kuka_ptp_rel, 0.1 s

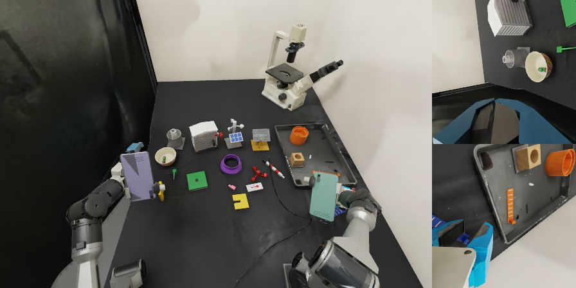R joints -43 69 -40 24 35 6, 283 -493 75, 49 -26 -83, 79 -28 55, 38. L joints 18 54 -59 -34 51 -99, 331 258 268, 87 -16 -47, -47 8 -88, 48. Camera -112 -6 858, 66 1 -75, 1 -100 -1

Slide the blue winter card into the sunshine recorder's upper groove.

R: PTP_REL {A1 0.07, A2 1.10, A3 -1.76, A4 -1.98, A5 2.08, A6 -1.84}
R: GRIP(38.5)
L: GRIP(48.8)
